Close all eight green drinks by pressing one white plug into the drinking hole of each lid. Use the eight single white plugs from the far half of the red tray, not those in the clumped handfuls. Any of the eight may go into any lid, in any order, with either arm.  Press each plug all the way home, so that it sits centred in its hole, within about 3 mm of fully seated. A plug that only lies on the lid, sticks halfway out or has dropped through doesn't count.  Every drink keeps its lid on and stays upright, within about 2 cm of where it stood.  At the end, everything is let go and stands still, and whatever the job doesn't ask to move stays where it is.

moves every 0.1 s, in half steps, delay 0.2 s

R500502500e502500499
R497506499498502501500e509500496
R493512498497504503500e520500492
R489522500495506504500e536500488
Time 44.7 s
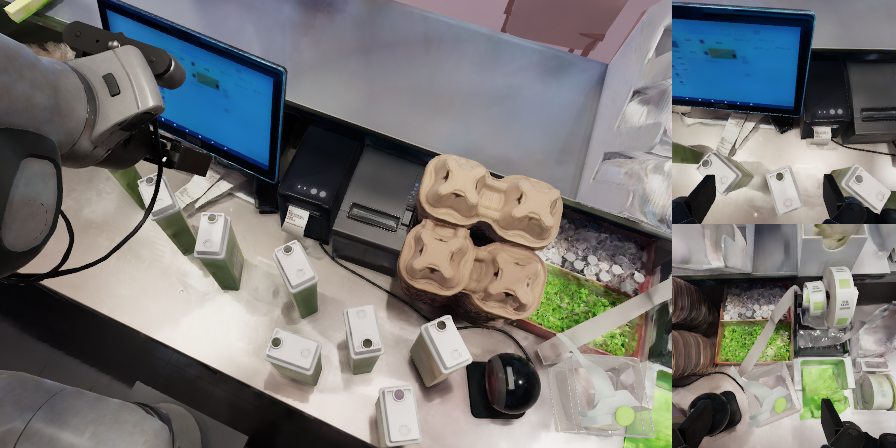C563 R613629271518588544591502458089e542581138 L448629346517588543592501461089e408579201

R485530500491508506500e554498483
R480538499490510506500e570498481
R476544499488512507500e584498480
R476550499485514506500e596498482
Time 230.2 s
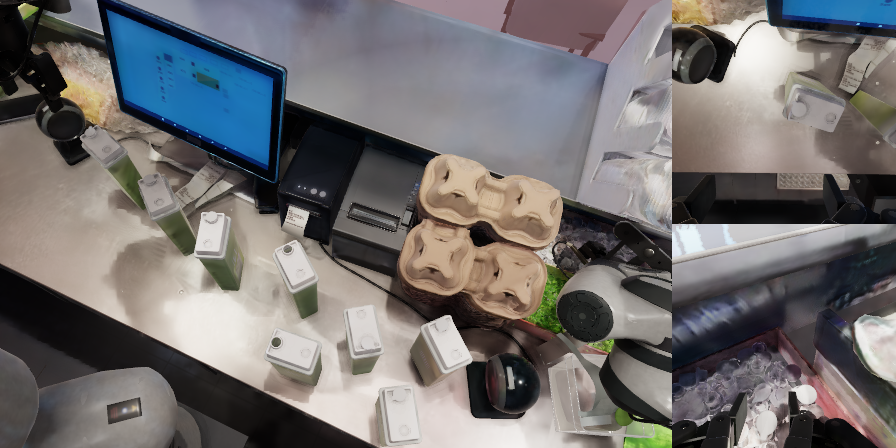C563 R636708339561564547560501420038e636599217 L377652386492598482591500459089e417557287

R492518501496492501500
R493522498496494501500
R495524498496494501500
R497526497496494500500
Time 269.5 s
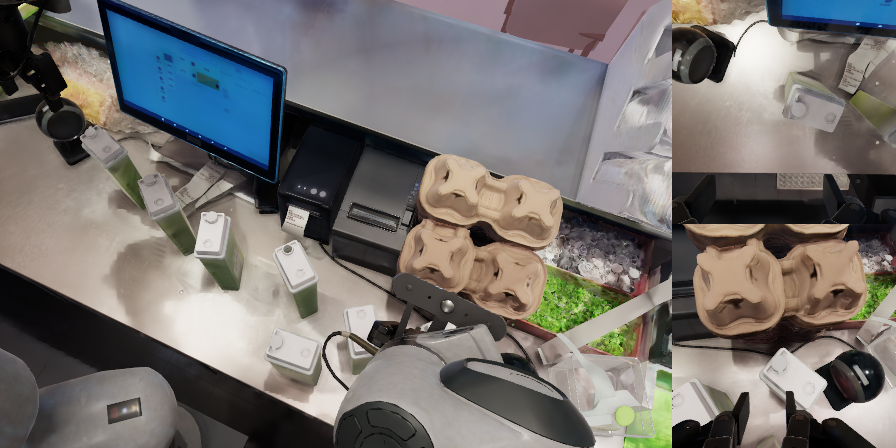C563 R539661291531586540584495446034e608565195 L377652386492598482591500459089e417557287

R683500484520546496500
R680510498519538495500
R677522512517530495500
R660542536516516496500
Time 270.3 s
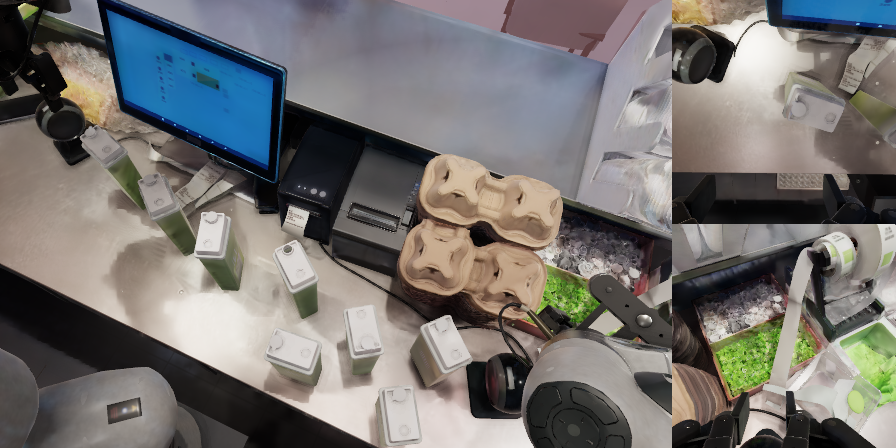C563 R592666295549578538563498423034e618577173 L377652386492598482591500459089e417557287

R573588622511478489500
R557580624510480487500
R543572621512484487500
R533562612512486487500
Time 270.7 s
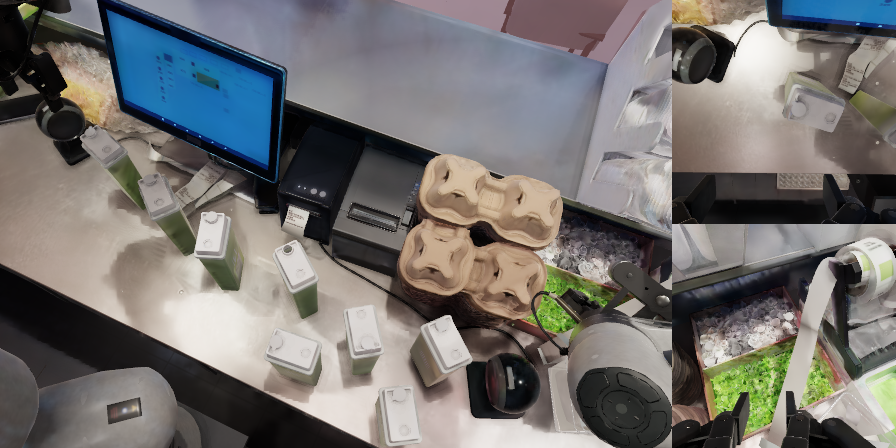C563 R604679309546576546570500429034e620576182 L377652386492598482591500459089e417557287

R529554602513488489500
R529552596512488491500
R531554591513488495500
R532556588514486497500
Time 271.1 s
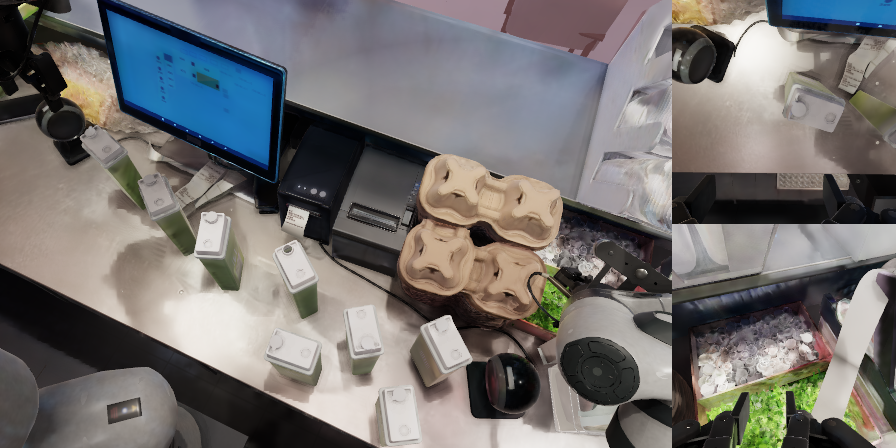C563 R610688323549571551574497432034e621575200 L377652386492598482591500459089e417557287

R532560586513486499500
R529564585512486502500
R527568584512486504500
R524564572511490506500
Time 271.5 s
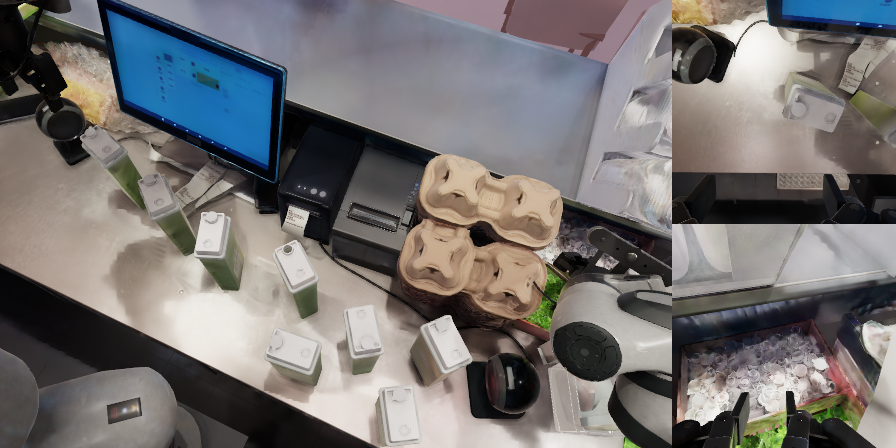C563 R618695334552565555576495435034e624580212 L377652386492598482591500459089e417557287

R524560561509494507500
R527550547509500505500
R530542538510504503500
R534532525510510503507
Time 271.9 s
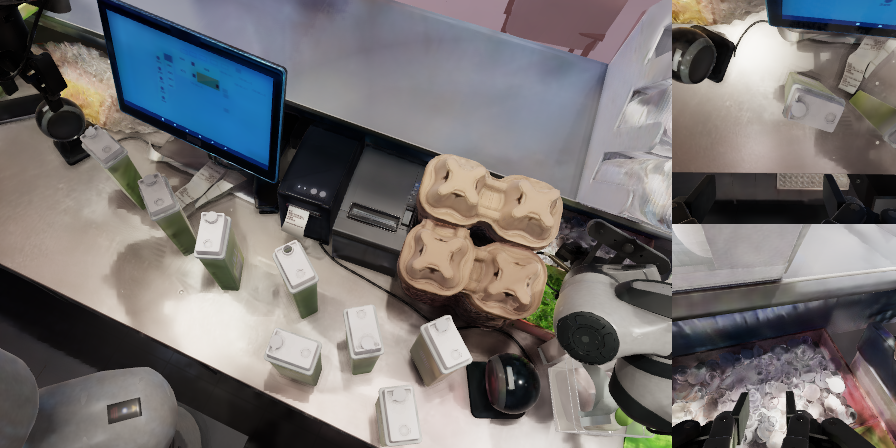C563 R623703341551564558577497436034e629588218 L377652386492598482591500459089e417557287

R536524516510516503507
R536516505509520501511
R538510498509522501505
R531508492507522502500
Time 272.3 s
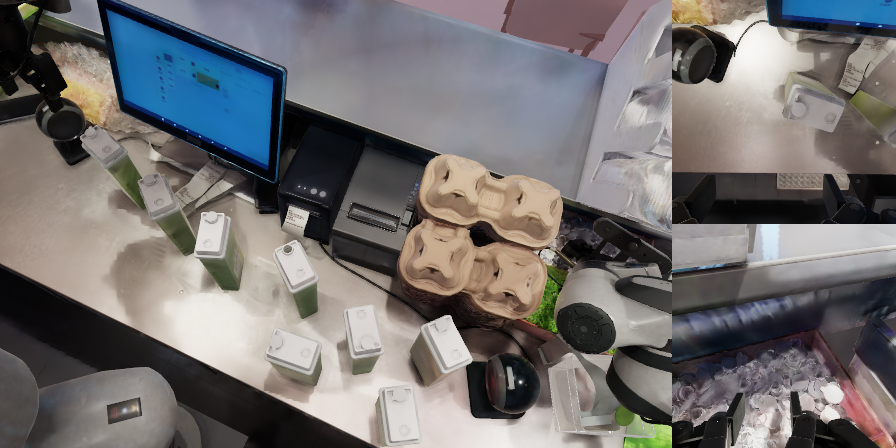C563 R630707343556562554571497430042e632593220 L377652386492598482591500459089e417557287

R528508489507522502500
R524506491505520502500
R520506492505518502500
R517504495505516502507
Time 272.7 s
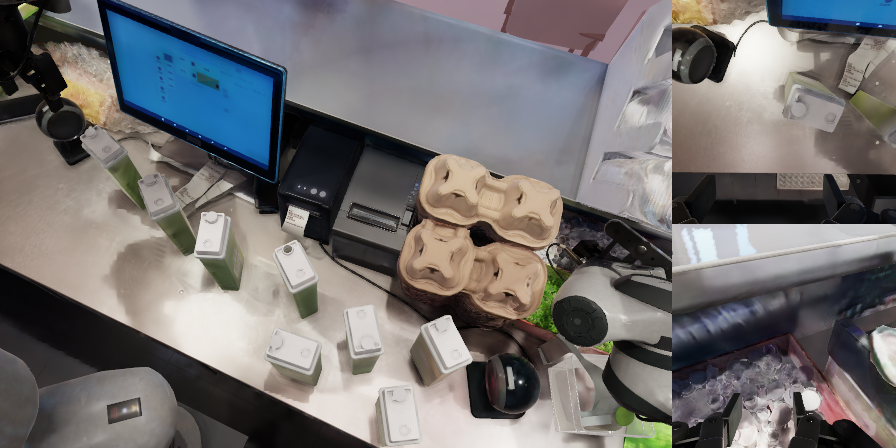C563 R636708340563561549563497422047e632594221 L377652386492598482591500459089e417557287

R516504496505514502507
R514504497506512504505
R511504500506510504500
R509506501506510504500
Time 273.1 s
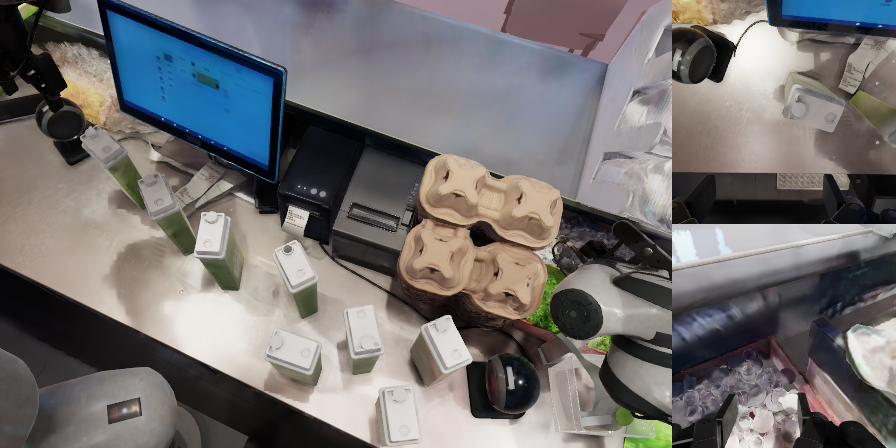C563 R639708338566561544557497418054e632595221 L377652386492598482591500459089e417557287

R509506501505510502500
R505506502505508502500
R504506505505506502500
R501506508505504502506
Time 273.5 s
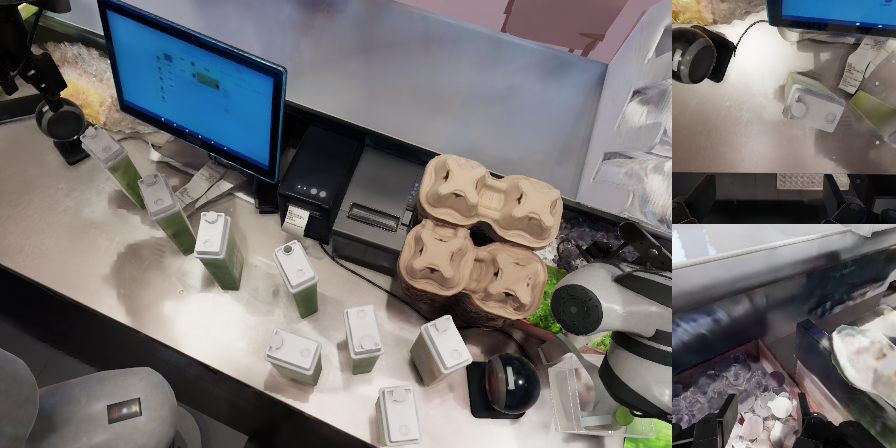C563 R641708337568560541553497415053e632595221 L377652386492598482591500459089e417557287

R500506511505504502506
R498506512505502502505
R495506510506502504500
R495504510506502504500
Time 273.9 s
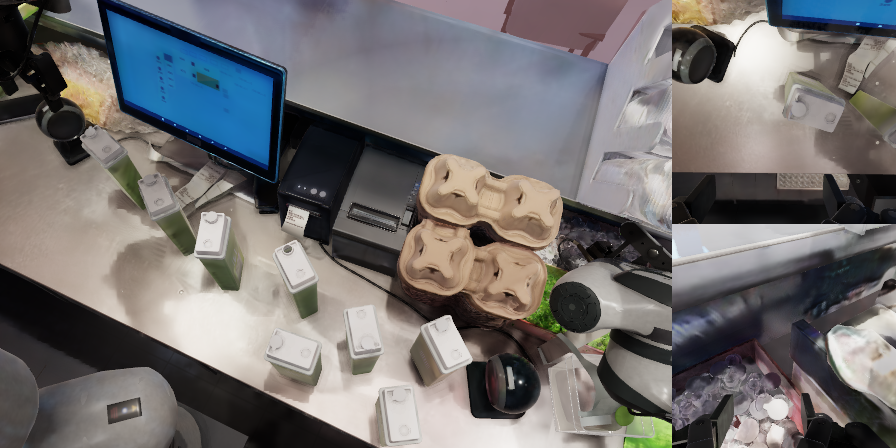C563 R642708337569560540552497414059e632595222 L377652386492598482591500459089e417557287

R497504508505502502500
R497504508505502502500
R497502508
R497502508
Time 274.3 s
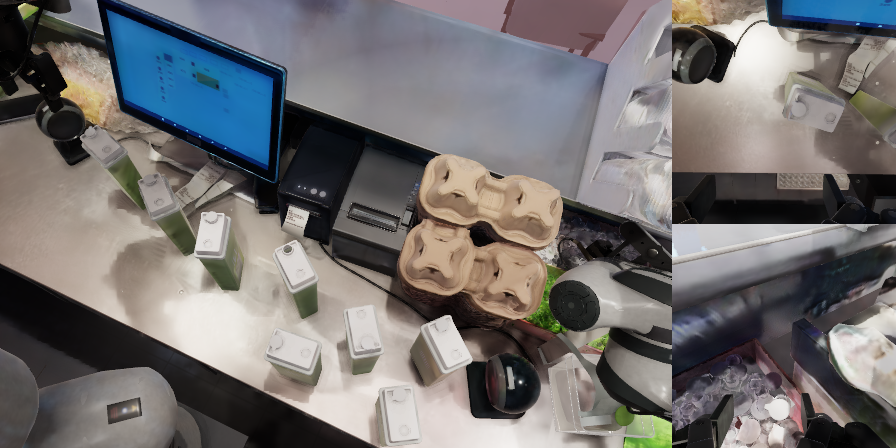C563 R642709337569560539551498414059e632596222 L377652386492598482591500459089e417557287

R500500504
hold
hold
hold
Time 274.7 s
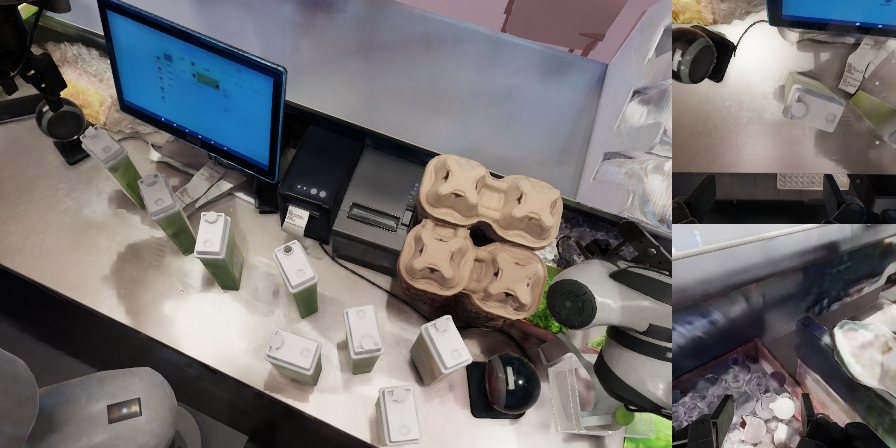C563 R642709338569560540550499413059e632596223 L377652386492598482591500459089e417557287

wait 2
R501502504
R506506504
R509510507
R511514511
R509514512
R505514513
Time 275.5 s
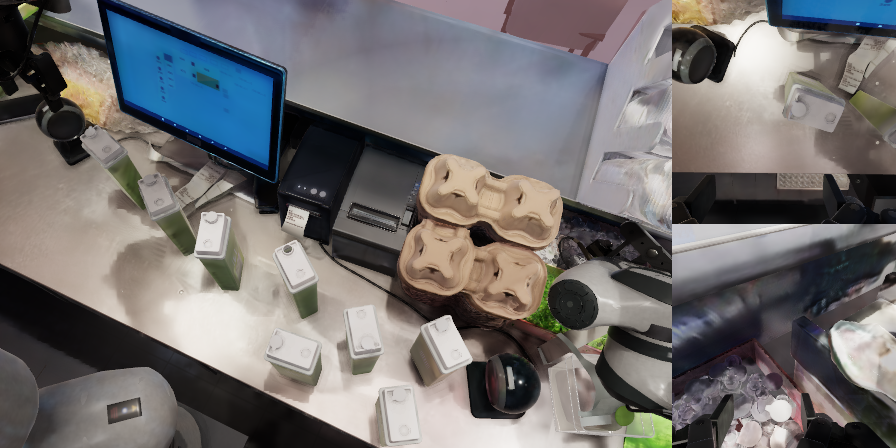C563 R643710338570560539550499413059e632596223 L377652386492598482591500459089e417557287

R501510513
R498508512
R497506510
R497504508
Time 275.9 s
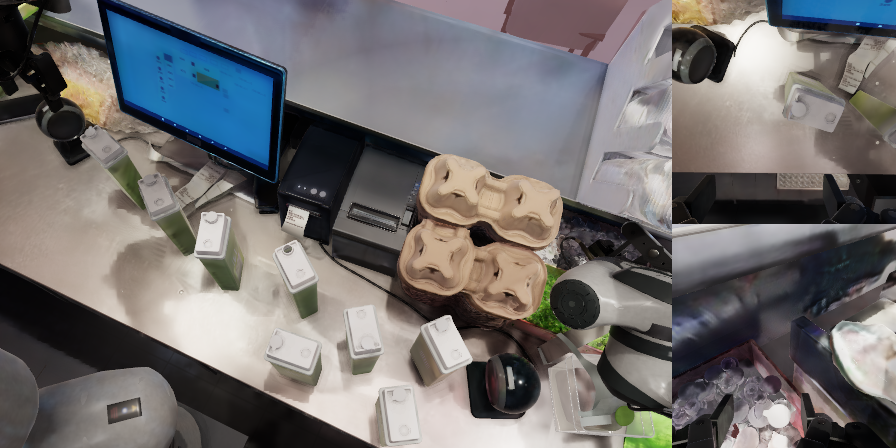C563 R644711338570560539550499413059e632597224 L377652386492598482591500459089e417557287

R496504506
R495502504
R494502502500498500489
R496502500500498500490
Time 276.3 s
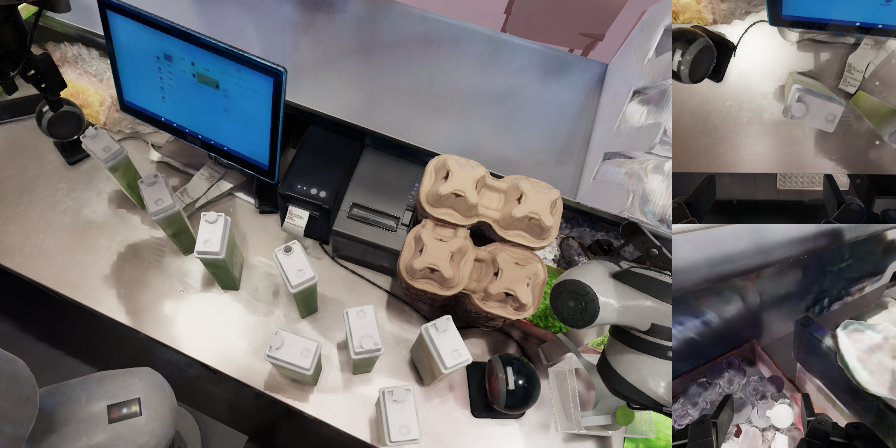C563 R644711339569560540550500414059e632597224 L377652386492598482591500459089e417557287

R497500499500498500474
R497500499500498500483
R499500498500500500485
R499498498500500500494
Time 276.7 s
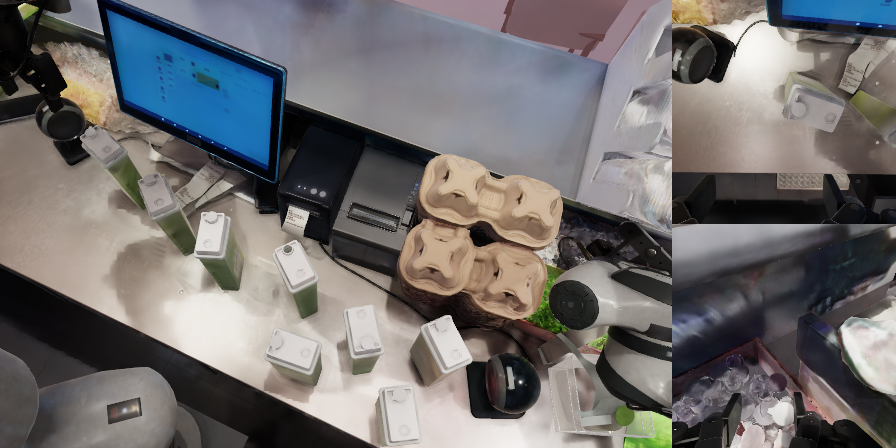C563 R643711339569560541551500414038e633598224 L377652386492598482591500459089e417557287

hold
hold
hold
hold
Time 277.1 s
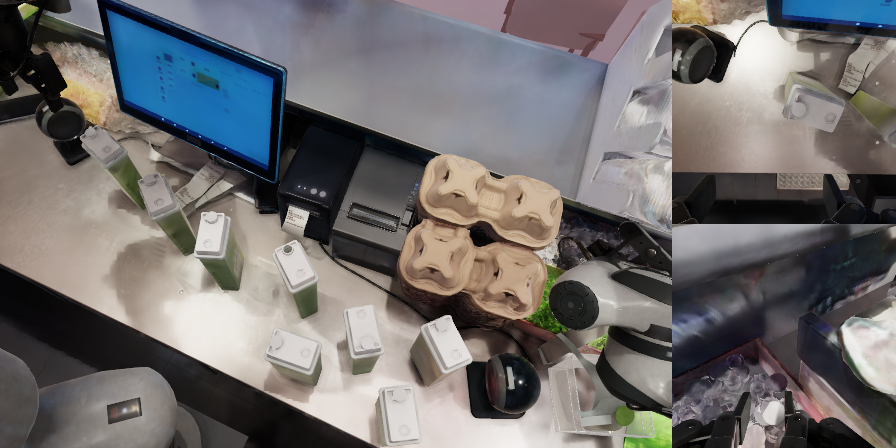C563 R643711339569560541551500414032e633598224 L377652386492598482591500459089e417557287

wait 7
R499498496500500500469
R499498496500500500469
R499498498500500500471
R501498497500500500481
R501498497500500500483
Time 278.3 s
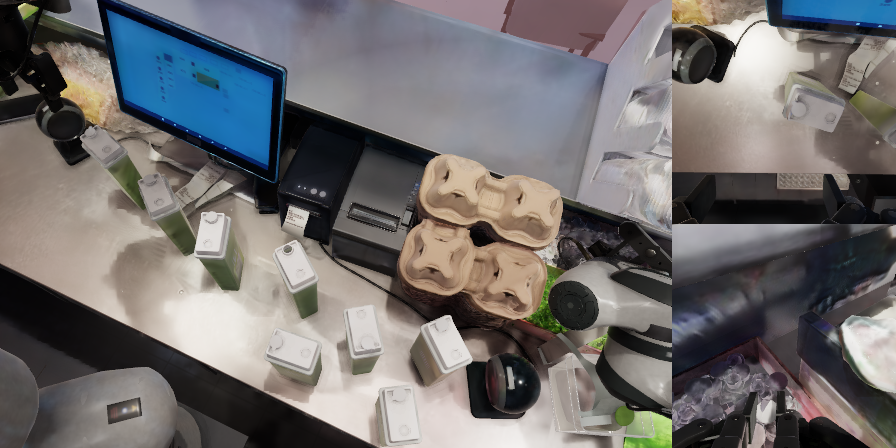C563 R643711339569560541551500414017e633598224 L377652386492598482591500459089e417557287

R501498497500500500483
R499498498500500500483
hold
hold
hold
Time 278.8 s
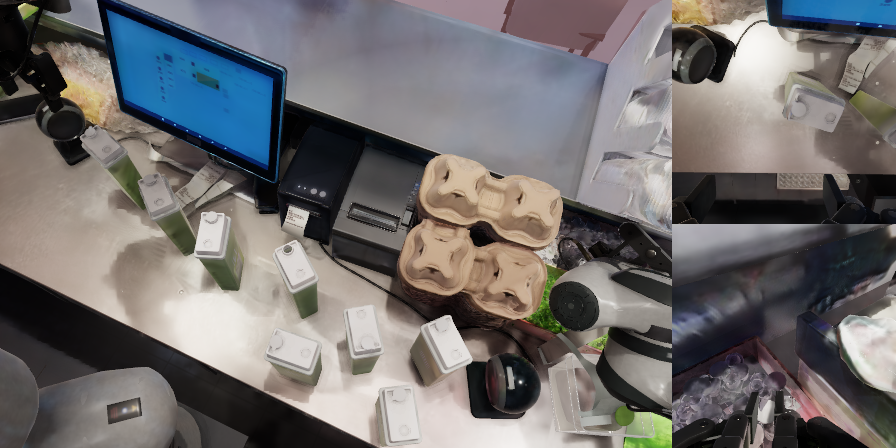C563 R643711339569560541551500414017e633598224 L377652386492598482591500459089e417557287

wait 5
R497494499
R495488498
R483484500500492500490
R474484504498486501490
R460484507498478501490
R453484512497472499490
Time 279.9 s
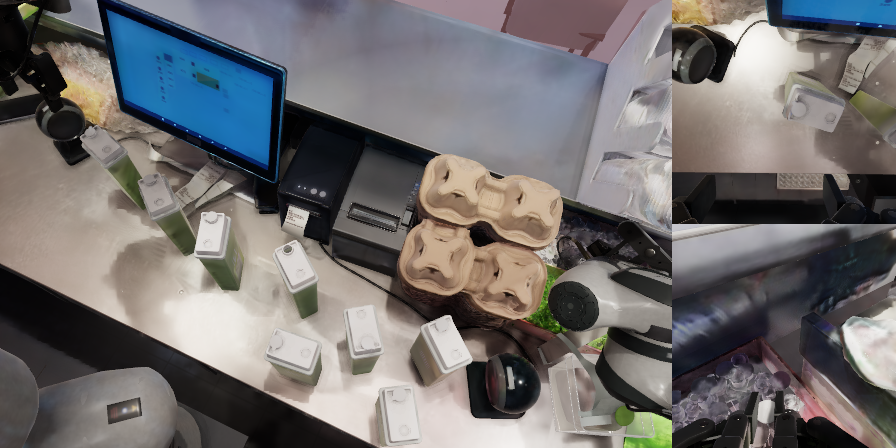C563 R641710340567561542553501415017e633597223 L377652386492598482591500459089e417557287

R448486514497470499490
R444486516496468500490
R443484514496468501490
R443480509494470502490
